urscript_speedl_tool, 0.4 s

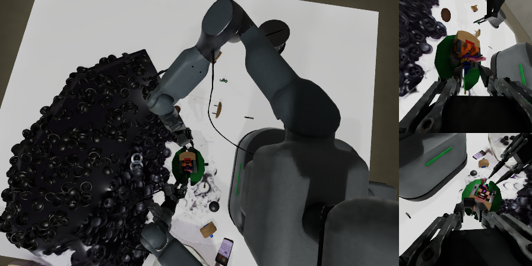R -42 928 33, 36 74 -57, -85 0 -53, 26. L -74 975 -107, 35 64 68, 86 -51 4, 35. Camera 1187, 0 99 12, 100 0 0

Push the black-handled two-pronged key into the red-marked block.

speedl(in_tool([0.047, 0.042, -0.001, -0.36, 0.51, 0.30]), a=5) # right
rq_move(255) # right
speedl(in_tool([0.014, 0.000, -0.002, -0.13, -0.05, -0.15]), a=5) # left
rq_move(166) # left
